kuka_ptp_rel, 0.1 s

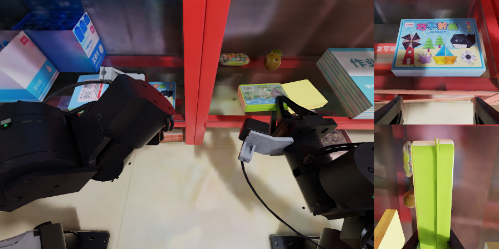R joints 52 47 31 10 48 -87, 270 -179 118, 100 7 -7, 7 3 100, 20. L joints -57 77 70 -49 -41 -43, 270 112 77, 78 1 -62, 0 -100 -1, 63. Camera 62 7 375, 52 1 -85, 2 -100 0

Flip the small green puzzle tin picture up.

R: PTP_REL {A1 -0.15, A2 0.06, A3 -0.04, A4 0.07, A5 -0.15, A6 -0.02}
R: GRIP(7.8)
L: GRIP(63.4)
